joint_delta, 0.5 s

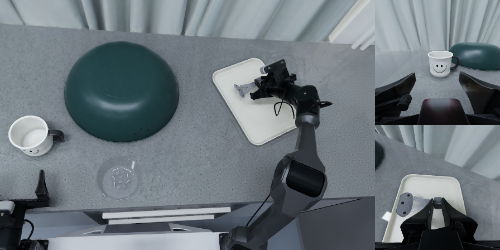R joints -24 110 -89 46 44 -77, 503 -392 74, 69 23 -69, 42 -90 13, 17. L joints 2 -2 3 -4 10 4, 184 300 69, 99 3 -11, 3 -100 -2, 100. Camera -4 4 847, 40 -17 -90, -4 -99 16

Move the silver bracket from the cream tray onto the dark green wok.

R634398544313422787483
